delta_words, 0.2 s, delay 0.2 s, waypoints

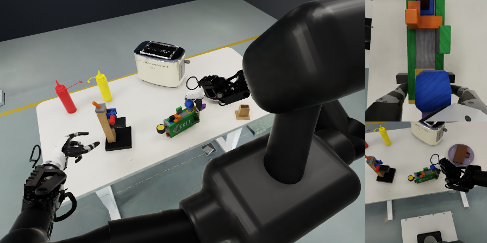R 45 732 704, -16 98 -12, -58 0 82, 45, tips -21 110 187, -21 174 203, -34 117 152, -55 123 145, -76 129 139. L -306 607 452, 72 13 68, -69 23 68, 71, tips 19 114 170, 20 214 181, 30 145 130, 52 150 125, 74 154 119. Camera 811, 0 75 66, 100 0 0

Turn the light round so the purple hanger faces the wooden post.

R left 8 up 8 away 27 ccw 20 tipleft 1 close 45t500500500i500500500 L right 0 tipaway 0 open 6t500500500i500500500l500500500
